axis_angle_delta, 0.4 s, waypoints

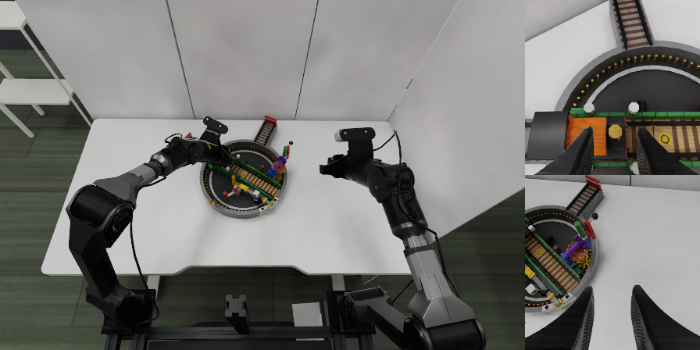R 309 -236 309, 66 20 -73, 20 -98 -10, 26. L 447 73 145, 54 -34 -77, -53 -85 0, 29. Camera -106 -36 939, 51 -2 -86, 1 -100 3

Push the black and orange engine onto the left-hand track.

right position: -0.9 -0.5 0.7; rotation: -0.68 -0.71 0.20 5.5; gripper: 2.7
left position: 0.0 0.0 0.0; gripper: 3.0
